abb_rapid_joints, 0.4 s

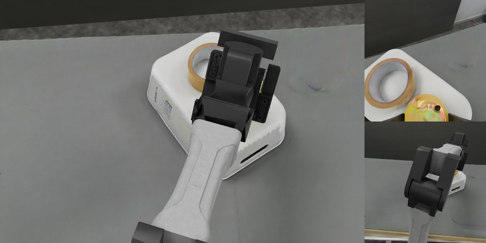R joints -46 109 90 -22 0 0, 357 -370 146, 52 -55 -65, -72 -69 0, 66. Camera -12 -54 968, 41 -22 -89, -48 -88 0
MoveAbsJ [-46.0,109.1,90.3,-21.8,0.1,0.2], vmax, fine, tool0;
g_MoveTo 65.9;

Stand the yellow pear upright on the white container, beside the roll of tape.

MoveAbsJ [-45.9,109.0,90.3,-22.1,0.1,0.2], vmax, fine, tool0;
g_MoveTo 29.8;
